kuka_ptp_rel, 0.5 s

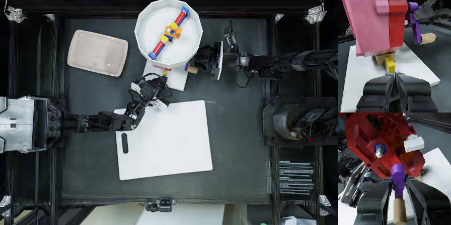R joints -48 20 51 -40 -69 44, 221 -82 106, 16 98 -12, 82 -20 -53, 18. L joints 0 33 30 -68 -58 26, 166 5 27, 77 -54 -35, -57 -82 1, 0. Camera 15 -8 701, 3 -1 -100, 0 -100 1

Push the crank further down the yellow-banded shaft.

R: PTP_REL {A1 0.84, A2 0.07, A3 -1.68, A4 0.02, A5 2.19, A6 0.05}
R: GRIP(0.0)
L: PTP_REL {A1 0.01, A2 -0.21, A3 -0.02, A4 -0.49, A5 0.26, A6 0.16}
